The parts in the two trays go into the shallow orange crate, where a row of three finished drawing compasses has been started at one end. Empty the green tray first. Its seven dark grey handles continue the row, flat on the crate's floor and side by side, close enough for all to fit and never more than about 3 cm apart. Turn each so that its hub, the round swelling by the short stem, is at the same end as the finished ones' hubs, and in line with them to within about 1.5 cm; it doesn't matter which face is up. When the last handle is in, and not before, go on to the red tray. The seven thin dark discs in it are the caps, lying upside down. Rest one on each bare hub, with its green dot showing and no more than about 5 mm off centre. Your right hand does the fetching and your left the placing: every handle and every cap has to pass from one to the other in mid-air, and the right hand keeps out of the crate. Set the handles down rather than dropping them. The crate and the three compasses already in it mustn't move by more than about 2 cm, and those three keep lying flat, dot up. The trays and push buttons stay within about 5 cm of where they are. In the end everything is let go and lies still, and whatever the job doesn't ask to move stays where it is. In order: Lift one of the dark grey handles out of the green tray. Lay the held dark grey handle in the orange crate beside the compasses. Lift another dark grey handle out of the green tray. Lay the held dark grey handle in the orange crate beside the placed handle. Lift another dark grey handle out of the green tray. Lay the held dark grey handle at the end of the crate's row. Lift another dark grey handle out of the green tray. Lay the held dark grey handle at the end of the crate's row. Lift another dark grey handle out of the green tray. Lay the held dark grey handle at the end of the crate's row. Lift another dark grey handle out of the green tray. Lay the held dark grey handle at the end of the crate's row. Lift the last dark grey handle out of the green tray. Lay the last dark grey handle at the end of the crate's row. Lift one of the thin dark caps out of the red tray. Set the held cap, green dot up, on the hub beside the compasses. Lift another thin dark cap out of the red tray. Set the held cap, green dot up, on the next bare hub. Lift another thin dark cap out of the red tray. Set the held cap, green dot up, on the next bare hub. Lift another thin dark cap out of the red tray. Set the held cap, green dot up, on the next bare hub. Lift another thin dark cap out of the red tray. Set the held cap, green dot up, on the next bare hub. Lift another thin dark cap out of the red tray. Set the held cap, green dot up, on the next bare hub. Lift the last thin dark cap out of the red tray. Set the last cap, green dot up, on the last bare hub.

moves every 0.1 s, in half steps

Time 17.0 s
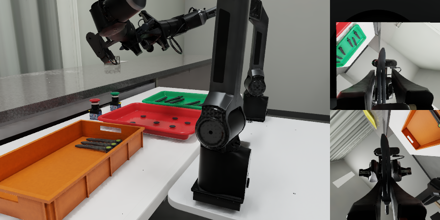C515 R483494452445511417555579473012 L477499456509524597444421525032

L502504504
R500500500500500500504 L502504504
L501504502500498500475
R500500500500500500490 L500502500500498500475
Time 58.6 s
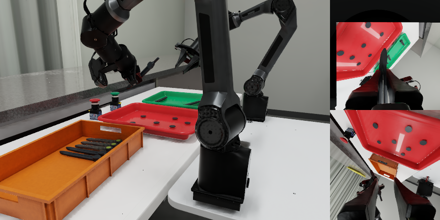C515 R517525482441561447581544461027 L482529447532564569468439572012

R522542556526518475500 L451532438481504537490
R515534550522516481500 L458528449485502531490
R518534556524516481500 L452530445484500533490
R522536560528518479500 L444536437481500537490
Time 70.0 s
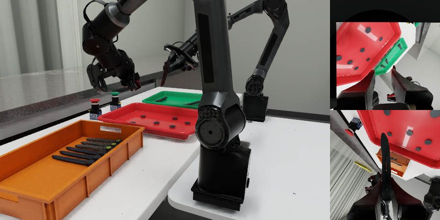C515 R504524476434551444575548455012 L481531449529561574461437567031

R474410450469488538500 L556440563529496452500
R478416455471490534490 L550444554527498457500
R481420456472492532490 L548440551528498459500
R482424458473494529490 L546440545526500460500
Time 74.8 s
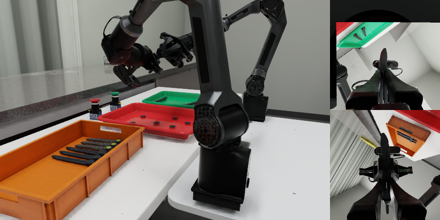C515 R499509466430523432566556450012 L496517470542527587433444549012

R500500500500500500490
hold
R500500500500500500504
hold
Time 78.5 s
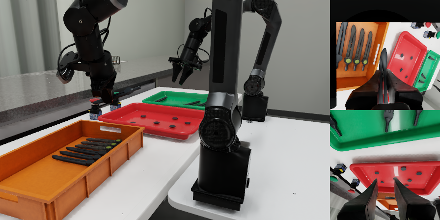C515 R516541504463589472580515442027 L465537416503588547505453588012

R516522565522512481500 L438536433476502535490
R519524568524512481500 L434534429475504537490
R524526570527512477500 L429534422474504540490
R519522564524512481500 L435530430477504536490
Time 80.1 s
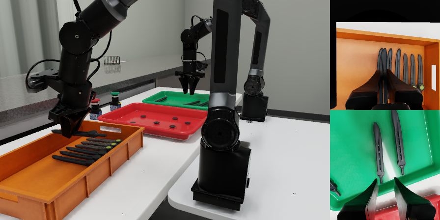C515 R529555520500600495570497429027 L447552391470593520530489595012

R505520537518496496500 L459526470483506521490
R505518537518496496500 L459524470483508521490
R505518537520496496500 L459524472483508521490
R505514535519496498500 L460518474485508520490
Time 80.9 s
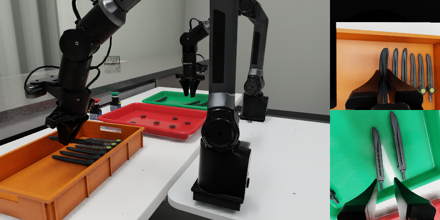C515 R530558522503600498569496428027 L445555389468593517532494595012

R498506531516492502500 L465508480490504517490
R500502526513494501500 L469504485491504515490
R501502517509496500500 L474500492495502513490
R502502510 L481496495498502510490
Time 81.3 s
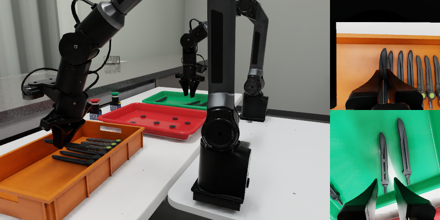C515 R530558525502600503571501430027 L443556387463592514534499594012

R500500504 L487496499499500507490
L493498499
hold
hold
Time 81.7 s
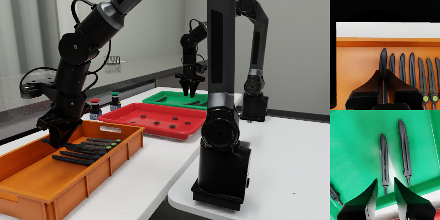C515 R530558525502600504571501430027 L441556386461591514535501594012

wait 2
R500508500 L502510499
R500518500 L502520499
R500528500 L502530499
R500534500 L503534501
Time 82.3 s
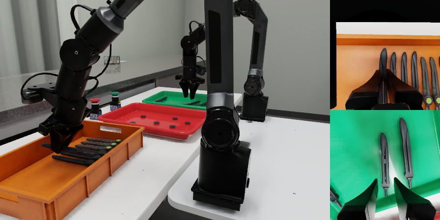C515 R530561525501600504571502430027 L442560386462591513534501594012

R500534500 L503534501
R500530500 L501530502
R500520500 L500520500
R500518500 L498514501
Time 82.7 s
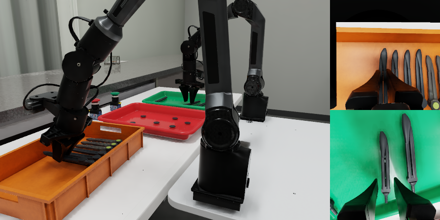C515 R530565525501600504571502430027 L442564386462591514534500594012

R500516500 L499514503
R500516500 L501512502
R500516500 L501514502
R502516499 L501514502
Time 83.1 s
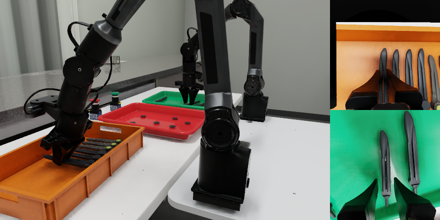C515 R530567525501600504571502430027 L442567386461591514534500594012

R502514499 L500512500
R502512499 L500510500
R502508499 L501506502
R502506499
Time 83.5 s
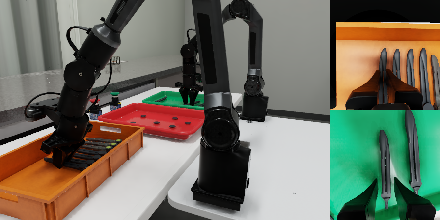C515 R530568525501600504571502430027 L442568386461591514534500594012

R502506499
R502506499
R502506499499502498480 L503500501502500499514
R504506498498502496480 L502500499502500499508
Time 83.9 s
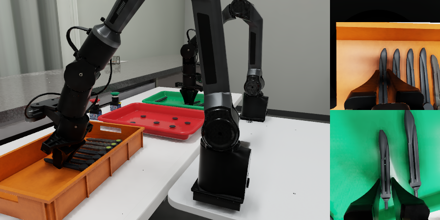C515 R530568525502600504571502430015 L442568386461591514534500594018

R502504499499500498490 L500498500500500500505
R502504499
R502504499
R502504499
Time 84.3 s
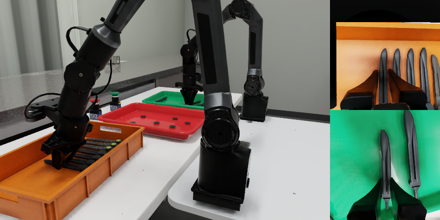C515 R530568525502600504571501430012 L442568386461591514534500594020

hold
hold
hold
hold
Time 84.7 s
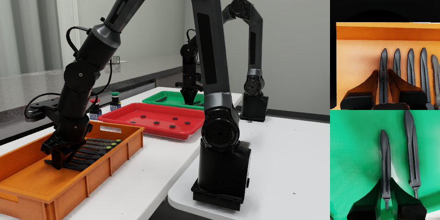C515 R530568525502600504571501430012 L442568386461591514534500594020

hold
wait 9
R500488500 L500482500
R499472498 L500466500
R490444498500492504490 L501438502504498498500
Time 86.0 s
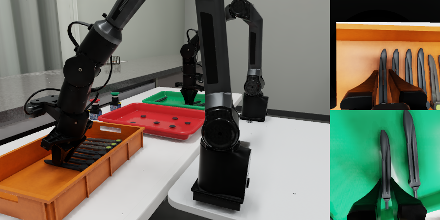C515 R531568525503600504571501430012 L442565386461591514534500594020

R482416495500486511490 L500420504507496495500
R472384486498478521504 L513414520517490488500
R466368473494474527500 L525416533527484482500
R467376460489474531490 L540434546531484476500
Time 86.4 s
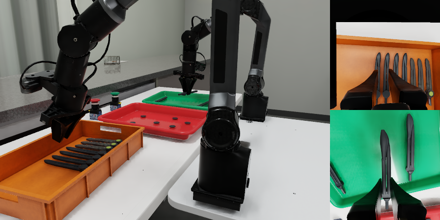C515 R527553523494600502578506437012 L444551389465592520529490595020

R468390453486476532490 L546446554531484471500
R473414459488480527504 L541466548526488475500
R467424455485482531500 L546470554527490473512
R462424449482484534490 L553472566530492469512
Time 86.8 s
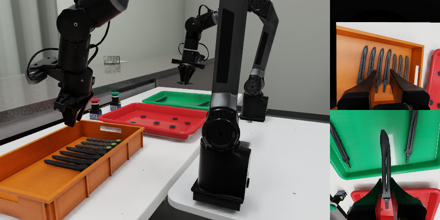C515 R523543517482598494583512445012 L449544395475592530520475595028

R466436458485488531490 L545476559526494474506
R467434454483488531504 L548476564525494472500
R464432448480486535500 L555474570528494468500
R467438455483488531490 L549478562525496472500
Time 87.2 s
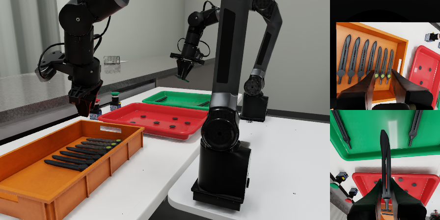C515 R519537510471594483585517450012 L456540403485591540513462592031

R466436447482488534490 L553474566528494468500
R465430441482486538504 L557470571529494466500
R469436448484488533500 L551474563526496469500
R471438439480484535490 L554472568527496466500
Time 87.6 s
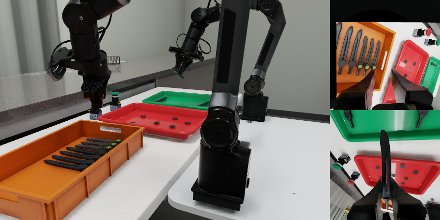C515 R516531503460588474585524453012 L461536411494587549504452587031

R470438428479482536490 L558468573530494463500
R475442437481486532504 L552472564527496466500
R473436433480486535500 L558466568528496464500
R470432428478484540490 L561460574531496462500
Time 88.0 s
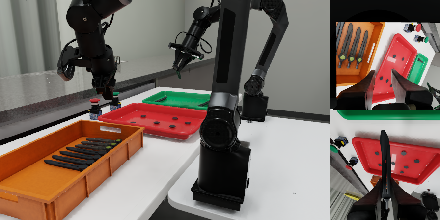C515 R514526494454580463586530458012 L467532418502582558495443582031

R473438438480488535490 L555464565529496466500
R468432438479488537504 L558460566530496463500
R467424434476488541500 L562456571532496458500
R469430444479490537490 L558462562527498462500
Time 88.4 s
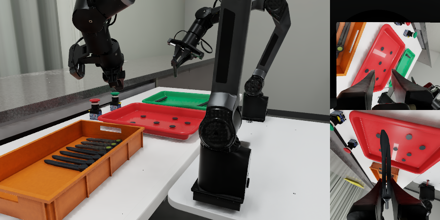C515 R511521485447570452584537462012 L472527427509574567484435574031

R468424438476488541490 L564456566530498459500
R469416430474486544490 L569450572534498452500
R467406420471484548490 L575438581538498448500
R468400418468484551504 L577432582539498446500
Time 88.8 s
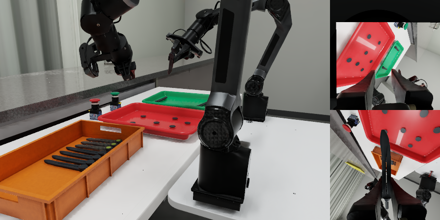C515 R508515476442556441581546465012 L479521436517562576471429564031

R471396419467484549500 L574428579540496443500
R474394420465484550490 L573426577540498443500
R476392421465484550490 L572420573540498443500
R477392423464484548490 L570416570540498443500
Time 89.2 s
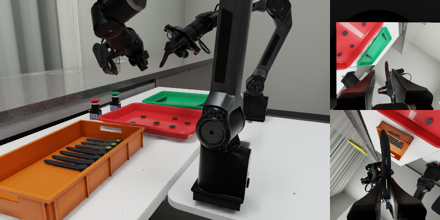C515 R505506464439536429574558466012 L487512447525545586454427551031

R478398429465484546504 L562418562539500444500
R478404435466486541500 L555418557538500446500
R483420457472492532490 L540436537529500461500
R490434478477496523490 L529456520522502471500
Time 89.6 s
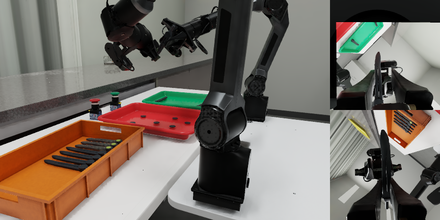C515 R502499455441521422568565466012 L492505455528530591441430541031

R496442491481500517490 L520470511516504478500
R499446494484500514490 L518472507513504481500
R499446494484500514490 L518472507513506481500
R499446494484498514504 L518472507513506481500
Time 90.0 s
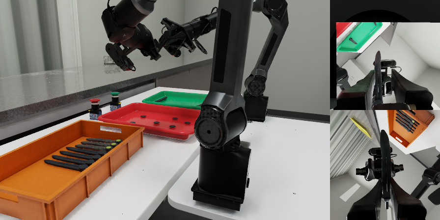C515 R502498455440519422567565464012 L493504455528528592439431539031

R501450493486498513500 L518474505512506484500
R503456492489498509490 L512482503510504487500
R502466495492498506490 L507490501505502491500
R503478497495498504490 L503496501
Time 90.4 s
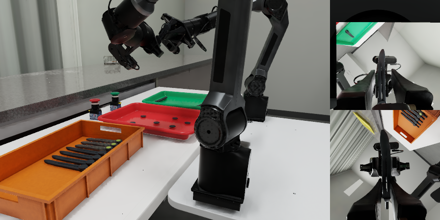C515 R501494454440513421564566462012 L495501456531522592436433537031

R504488498496498502504
R502496499
R500498500498500501490
hold
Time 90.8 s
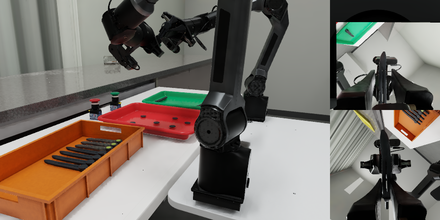C515 R502493454440511421564566461012 L495501456532521592435434537031

hold
R501502502502502499504
hold
R501504502502500499490
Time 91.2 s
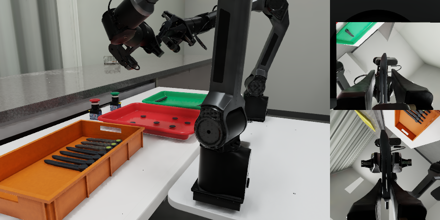C515 R502492454440511421564567461012 L495501456532521592435434537031

R498506501
R498506501
R498506501 L505500502
R498504501499500498504 L510500507
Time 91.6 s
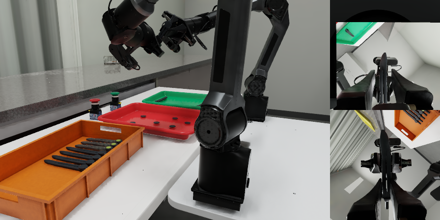C515 R502492454440511421564567461012 L495501456532521592436434538031

R496504502 L513500510
R498504501499502498490 L511500510
R498504501 L507500510
R498502501 L502498510
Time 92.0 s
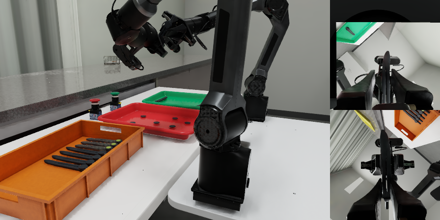C515 R502492454440511421564567461012 L498501458533521592435434539031

R498502501500500500504 L501498508
L501498506
R498502501500500500490 L498498505
L497498503
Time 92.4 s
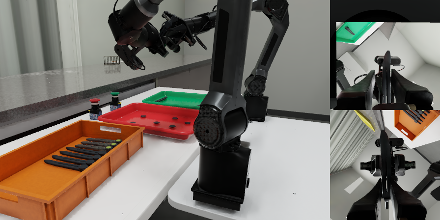C515 R502492454440511421564566461012 L498501459533521592435434538031

L496498502
R498502501500500500504 L496498500
L496498500502498504476
R500500500500500500490 L496498500501498502476
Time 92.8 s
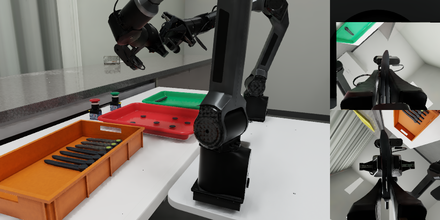C515 R502493454441512420565566462012 L498501459532521592435434538016

L497498499501498502488
R499496503 L502500499501500502495
R499496503 L502500499501500502495
R499496503501502502504 L502500499501500502495
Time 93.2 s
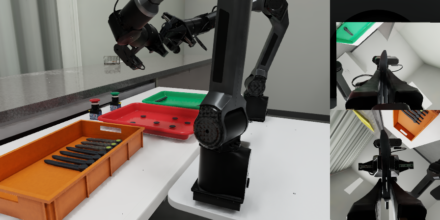C515 R502493453441512420565566462012 L498501459531521593435434537012

R499496503
R499496503501502502490
R499496503
R499496503500502500504
